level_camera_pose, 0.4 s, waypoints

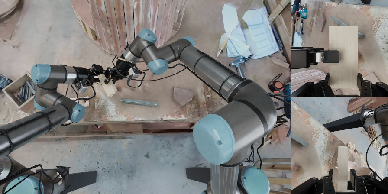R -163 808 396, -62 71 -34, -62 -71 -34, 40. L -203 819 432, 62 71 34, -62 71 -34, 58. Camera 985, 2 93 36, 100 -2 0
R459702349438571466438429466040 L449705358562571534438571466058

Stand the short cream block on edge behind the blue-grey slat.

R459702349438570465438429466036 L449705358562571534438571466018
